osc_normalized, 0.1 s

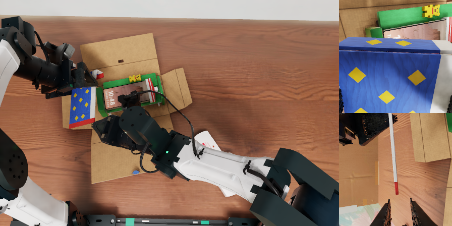R 246 188 174, 34 85 -40, 10 -45 -88, 21. L 367 259 162, 18 -45 -87, 5 -88 46, 92. Camera 43 1 750, 39 1 -92, 2 -100 -1

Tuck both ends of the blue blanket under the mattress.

[0.000, 0.000, 0.000, 0.000, 0.000, 0.000, 0.58, 0.000, 0.002, -0.003, 0.000, 0.000, 0.000, -0.49]
